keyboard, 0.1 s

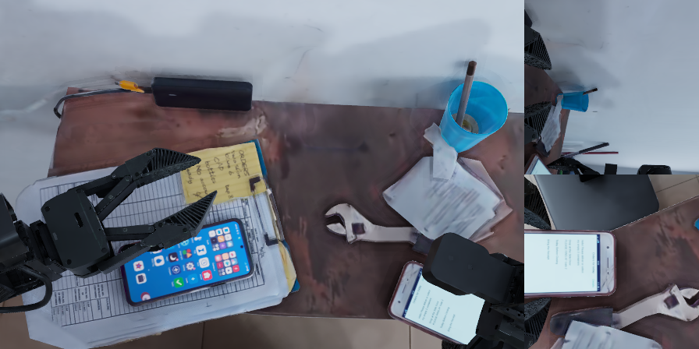R 244 765 71, -16 98 8, 42 0 91, 77. L -64 617 200, 89 7 45, 45 0 -89, 40. Camera 775, 0 95 32, 100 0 0

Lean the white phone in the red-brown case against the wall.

R> a3 r9 w3 i1 e1 j1 x41
